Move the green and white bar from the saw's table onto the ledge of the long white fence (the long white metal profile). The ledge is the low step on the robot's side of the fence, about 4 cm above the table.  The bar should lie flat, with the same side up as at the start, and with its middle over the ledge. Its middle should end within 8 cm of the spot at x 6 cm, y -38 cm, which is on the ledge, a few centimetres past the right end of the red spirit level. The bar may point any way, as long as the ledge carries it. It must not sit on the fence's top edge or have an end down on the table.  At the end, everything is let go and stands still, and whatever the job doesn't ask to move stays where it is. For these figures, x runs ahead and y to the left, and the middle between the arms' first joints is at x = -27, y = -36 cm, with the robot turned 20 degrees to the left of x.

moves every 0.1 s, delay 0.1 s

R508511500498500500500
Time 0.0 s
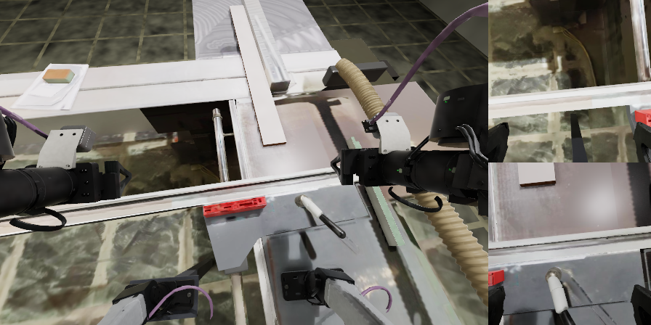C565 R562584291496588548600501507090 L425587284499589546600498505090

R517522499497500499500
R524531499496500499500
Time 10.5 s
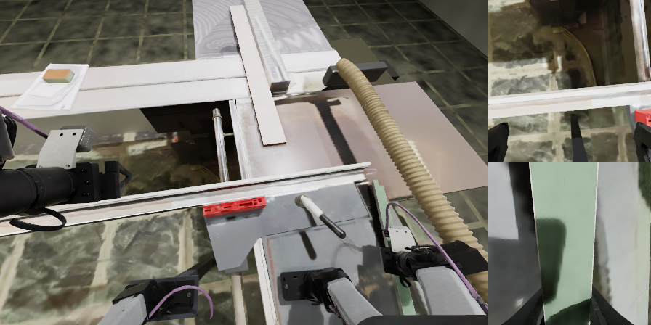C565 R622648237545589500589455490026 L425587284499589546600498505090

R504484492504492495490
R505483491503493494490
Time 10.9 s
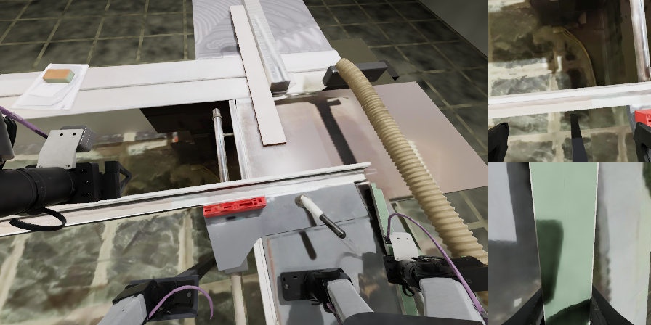C565 R622647232544590502590456493026 L425587284499589546600498505090

R500478496504487494490
R501479498504489494490
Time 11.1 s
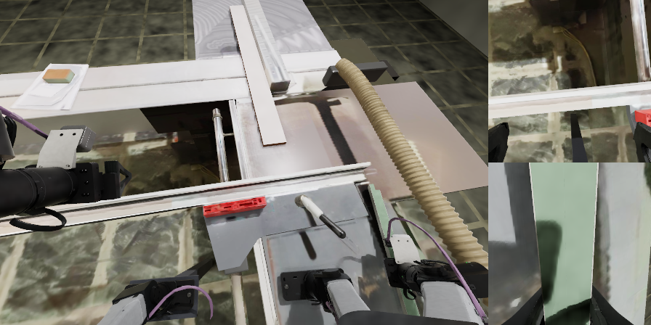C565 R621646231544590504590456496026 L425587284499589546600498505090

R503483504503491494490
R505486509503493494490
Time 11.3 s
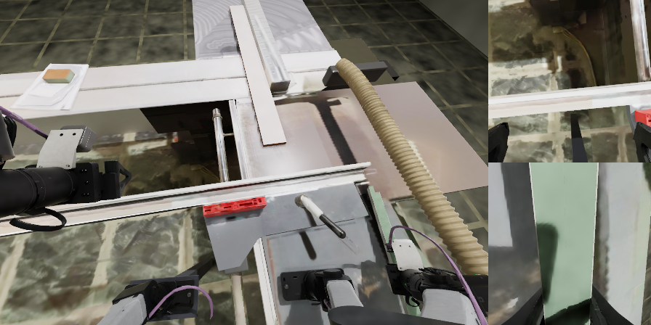C565 R620645228543590506590457500026 L425587284499589546600498505090

R507486509504495494490
R509486508504497493490
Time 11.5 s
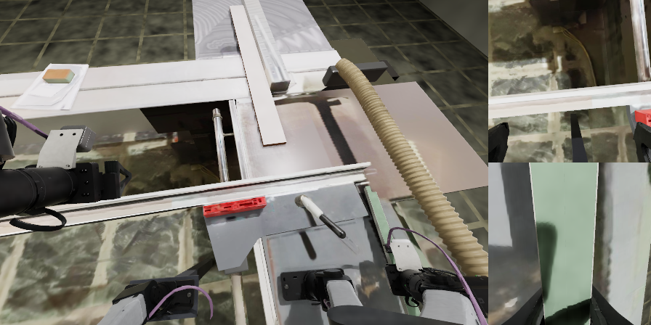C565 R619645229543590507590457501026 L425587284499589546600498505090

R509485507503498493490
R509485507503498493490
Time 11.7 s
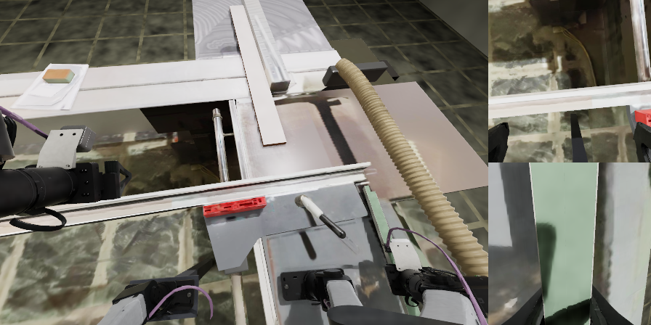C565 R619645229542590508590457502026 L425587284499589546600498505090

R510485506503498493490
R510485506503498493490
R510485506503498493490
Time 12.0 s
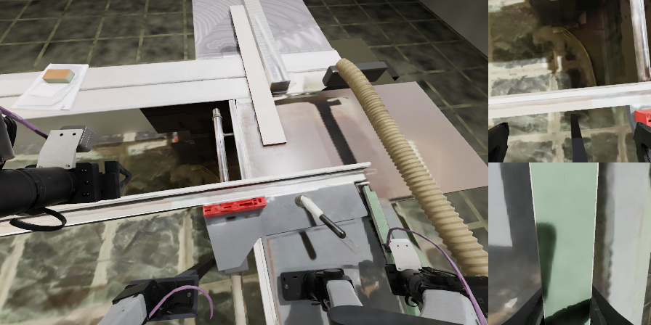C565 R619645229542590508591458502026 L425587284499589546600498505090

R510485506503499493490
R510485506503499493490
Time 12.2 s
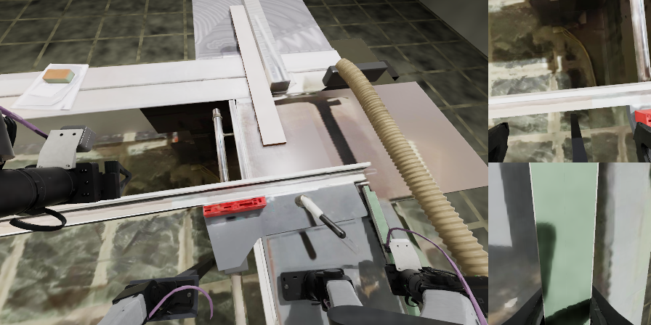C565 R619645229542590508591458502026 L425587284499589546600498505090

R510485506504499493490
R508477507505497492490
R506469507505495491490
R503457513507492490490
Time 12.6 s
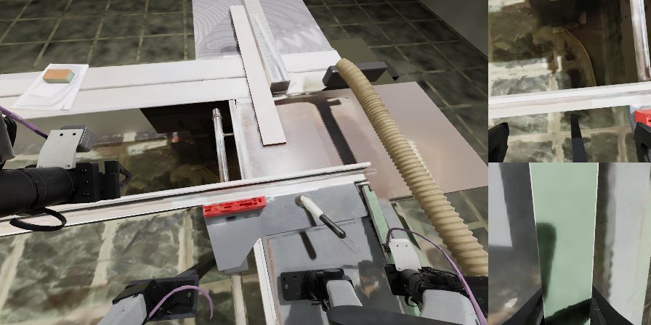C565 R618645229542590508591458503026 L425587284499589546600498505090

R502448518507490488490
R500444527508487488490
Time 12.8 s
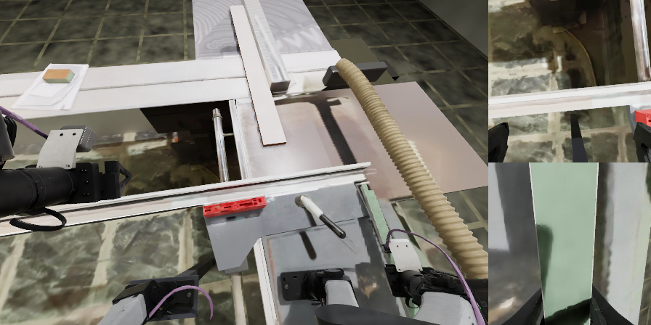C565 R617641230543590511590457505026 L425587284499589546600498505090

R496445533508485488490
R490451539507484490490
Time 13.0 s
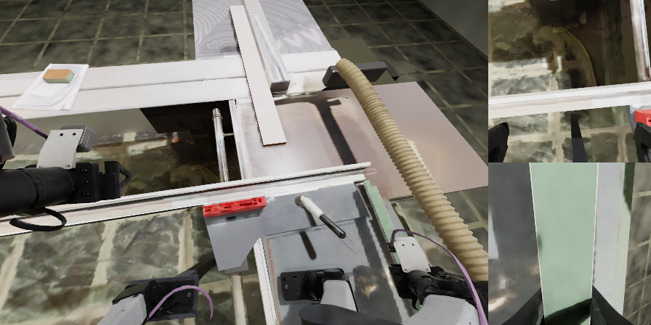C565 R617635232546588515588453508026 L425587284499589546600498505090

R487455542507483491490
R485459542507484492490
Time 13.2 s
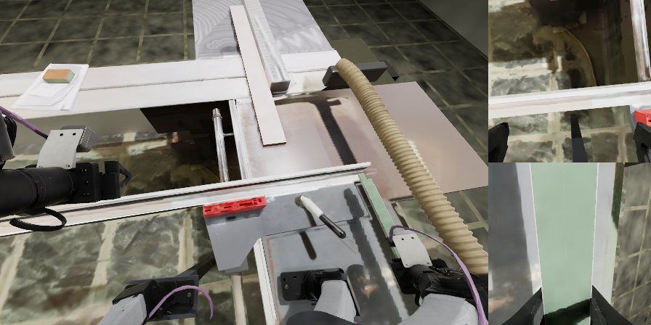C565 R615630238546586520585450516026 L425587284499589546600498505090

R485461542507485492490
R484465542507485492490
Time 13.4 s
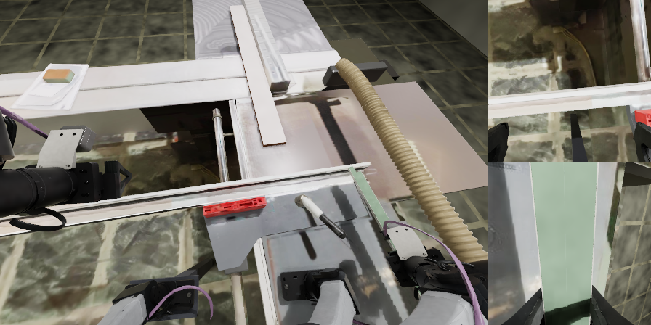C565 R610626246544586527582450526026 L425587284499589546600498506090

R484467542507485492490
R483471541507485492490
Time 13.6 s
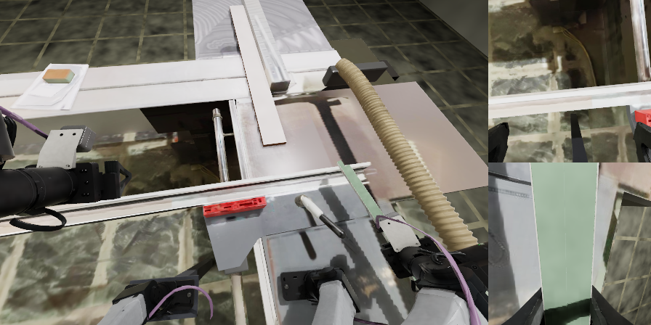C565 R607625251542586531580449532026 L425587284499589546600498505090

R483472541507485492490
R492473530507490492490
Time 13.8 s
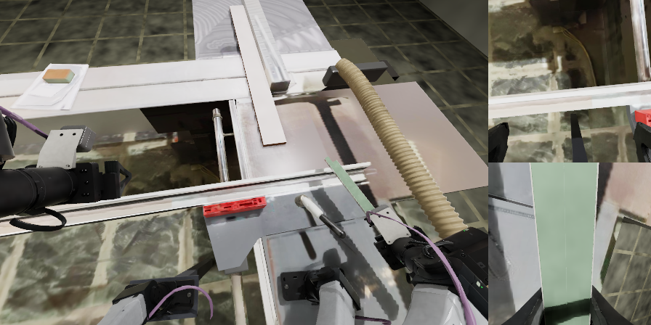C565 R603624257538586535576450541026 L425587284499589546600498505090

R491472530508490492490
R488472533508488492490
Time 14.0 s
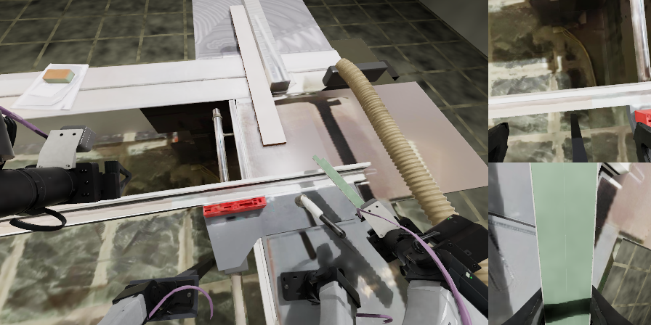C565 R600624261535586538573450547026 L425587284499589546600498505090

R490472531509490492490
R486472532509488493490
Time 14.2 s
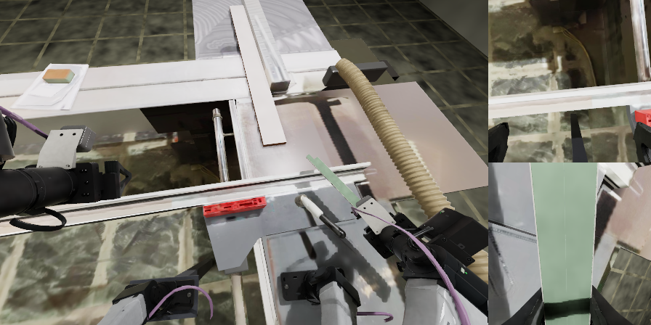C565 R596624265533586540568449553026 L425587284499589546600498506090

R484472533509487494490
R487472530509488494490
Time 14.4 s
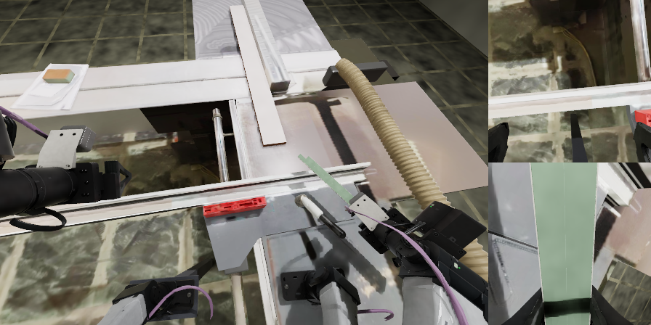C565 R593623268530586542564449557026 L425587284499589546600498506090

R482472531510486495490
R478472531510485496490
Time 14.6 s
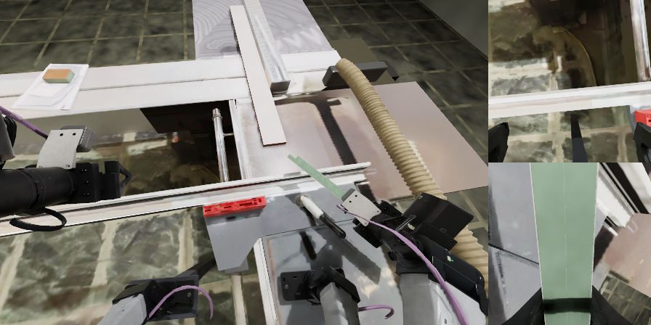C565 R590623271527585544559449563026 L425587284499589546600498506090

R480472529510486496490
R476472530510484497490
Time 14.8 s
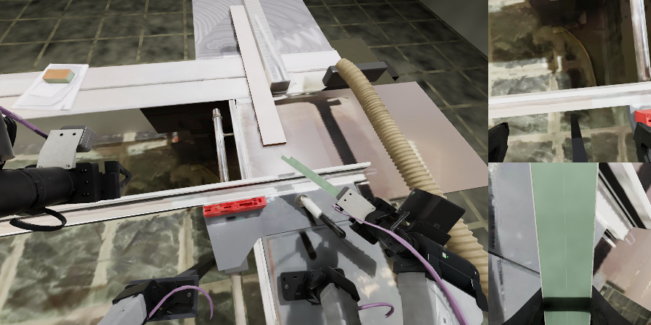C565 R585622275522585547552449569026 L425587284499589546600498506090

R472473529510483498490
R475474527510484498490
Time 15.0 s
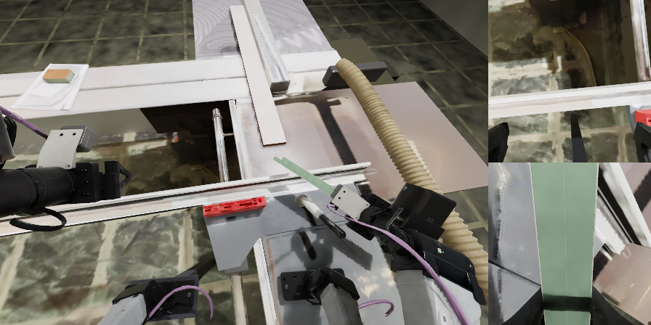C565 R582622277519585548548449571026 L425587284499589546600498506090

R470474527511482498490
R467475527511481499490
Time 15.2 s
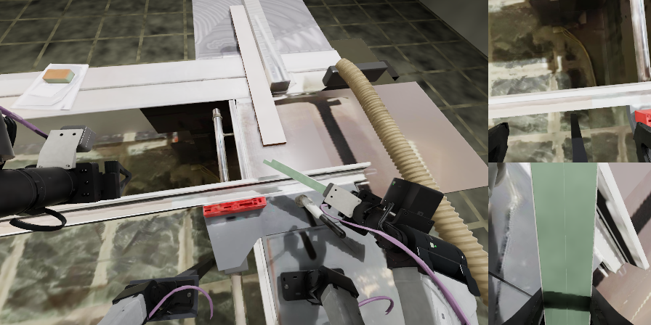C565 R577622280514586550541449576026 L425587284499589546600498506090

R470474526511483499490
R466475526511482499490
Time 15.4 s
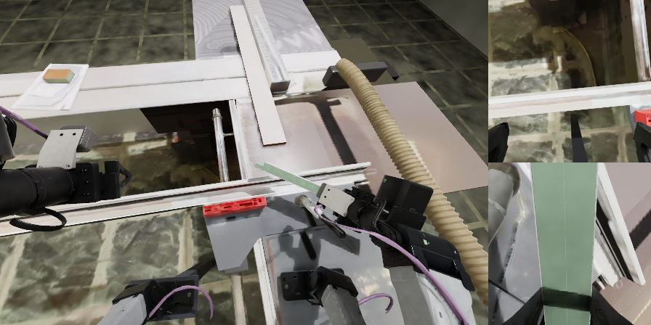C565 R572622281509586550534450579026 L425587284499589546600498506090

R464475527512482500490
R466475526513483500490
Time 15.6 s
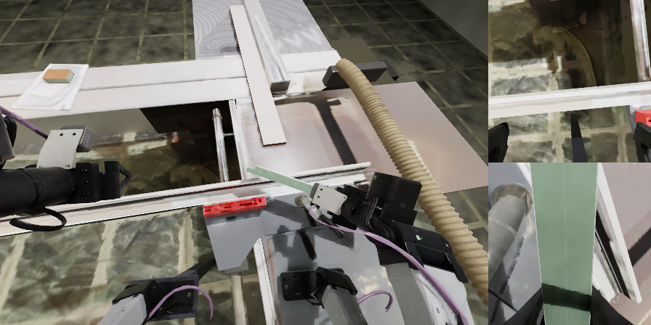C565 R566622284503586550525451583026 L425587284499589546600498506090

R465476526513483500490
R462476527514482501490
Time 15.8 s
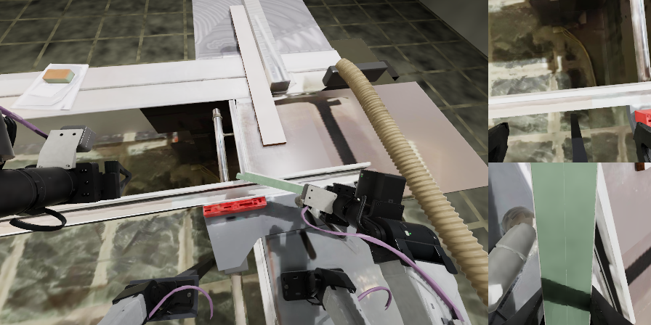C565 R562623285500587550520451585026 L425587284499589546600498506090

R464476526513483501490
R461477525513482502490
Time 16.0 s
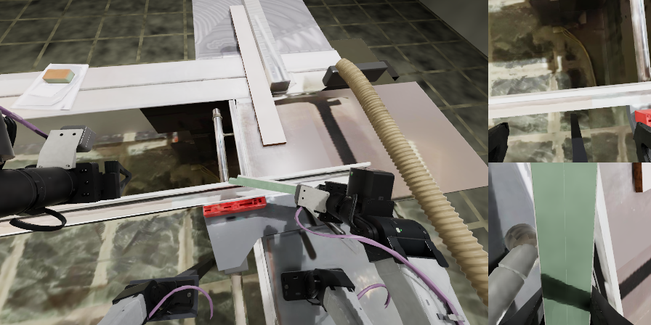C565 R556623286495586550511451586026 L425587284499589546600498506090

R459477525513482503490
R460476525514483503490
